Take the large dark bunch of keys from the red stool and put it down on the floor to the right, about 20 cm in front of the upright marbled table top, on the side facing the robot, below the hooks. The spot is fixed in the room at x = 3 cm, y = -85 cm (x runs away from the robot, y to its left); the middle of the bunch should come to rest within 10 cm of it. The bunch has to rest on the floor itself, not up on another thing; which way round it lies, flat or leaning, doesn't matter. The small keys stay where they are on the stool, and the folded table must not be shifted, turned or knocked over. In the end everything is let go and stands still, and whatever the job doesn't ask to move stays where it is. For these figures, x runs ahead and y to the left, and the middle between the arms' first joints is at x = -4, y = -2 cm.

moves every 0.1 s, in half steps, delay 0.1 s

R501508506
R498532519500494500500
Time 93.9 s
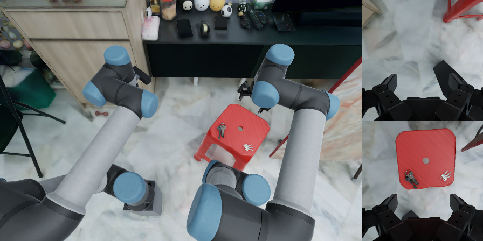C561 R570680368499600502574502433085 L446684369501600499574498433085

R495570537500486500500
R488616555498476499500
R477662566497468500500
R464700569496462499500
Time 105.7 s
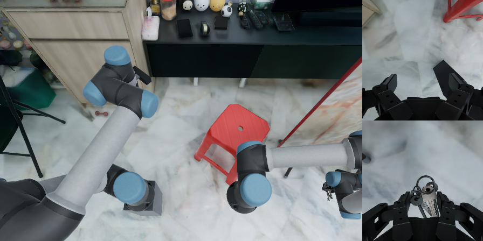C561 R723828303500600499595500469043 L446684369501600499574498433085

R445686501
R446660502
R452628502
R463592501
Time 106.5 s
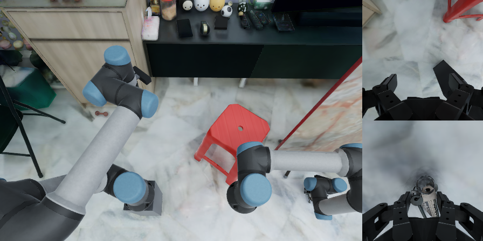C561 R714857303500600499595500469043 L446684369501600498574498433085

R499504502
hold
hold
hold
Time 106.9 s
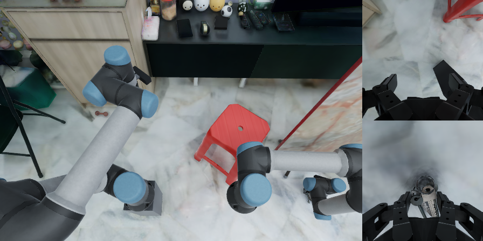C561 R713857303500600499595500469043 L446684369501600498574498433085

hold
R500508500
R500518500
R500524500
R500526500
R500522500
R500516500
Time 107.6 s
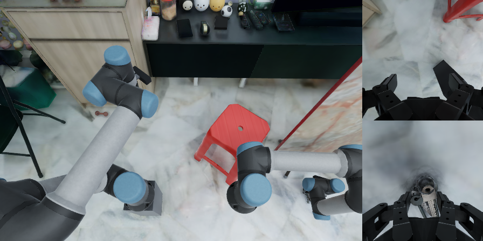C561 R713860303500600499595500469043 L446684369501600498574498433085

R500512500500500500532
R500508500500500500532
R500504500500500500532
R500502500500500500532
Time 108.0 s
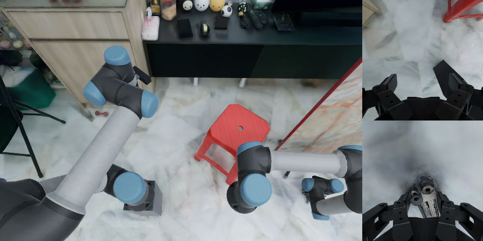C561 R713861303500600499595500469049 L446684369501600498574498433085

R500488500500500500526
R500478500502500501512
R500450500
R500424500
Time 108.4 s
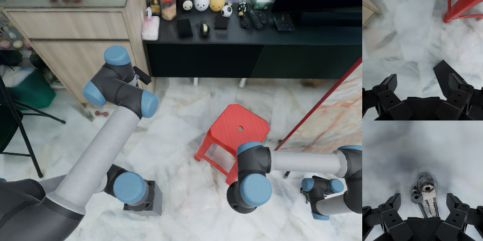C561 R713860303500600499595500469075 L446684369501600498574498433085

R503400500
R503384500
R503390500
R501398498
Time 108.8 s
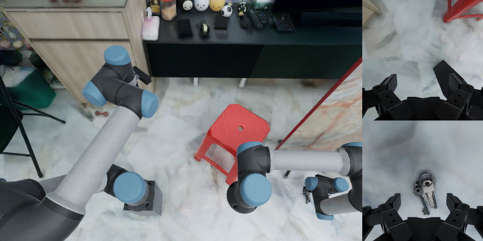C561 R713849303499600500595501469075 L446684369501600498574498433085

R501426498
R501450498
R501470498
R501482498
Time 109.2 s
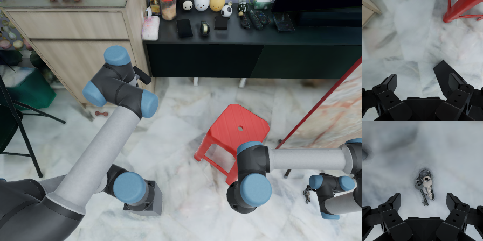C561 R713842303499600500595501469075 L446684369501600498574498433085

R501488498
R501492498
R500494500
hold
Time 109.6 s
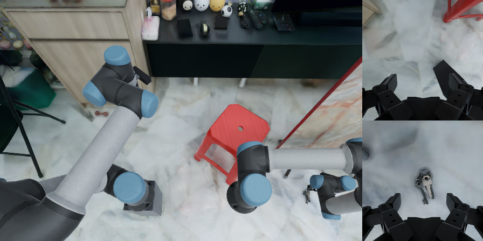C561 R713840303499600500595501469075 L446684369501600498574498433085

hold
hold
hold
hold
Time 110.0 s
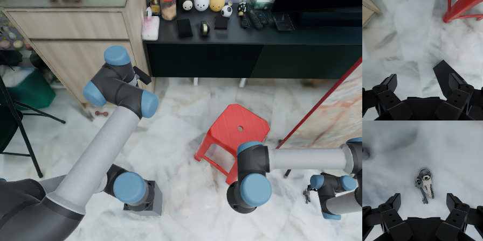C561 R713840303499600500595501469075 L446684369501600498574498433085

hold
hold
hold
hold
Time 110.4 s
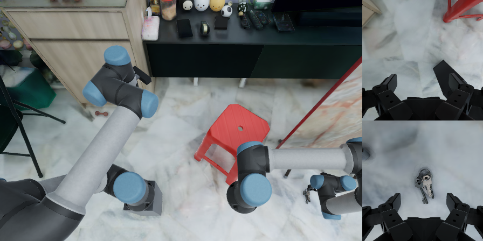C561 R713840303499600500595501469075 L446684369501600498574498433085

hold
hold
hold
hold
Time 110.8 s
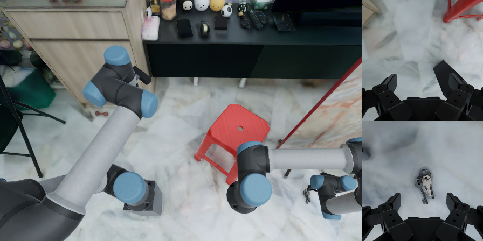C561 R713840303499600500595500469075 L446684369501600498574498433085

hold
hold
hold
hold
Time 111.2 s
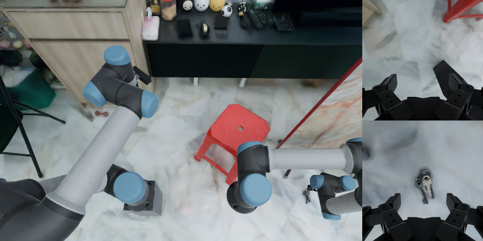C561 R713840303499600500595501469075 L446684369501600498574498433085

done
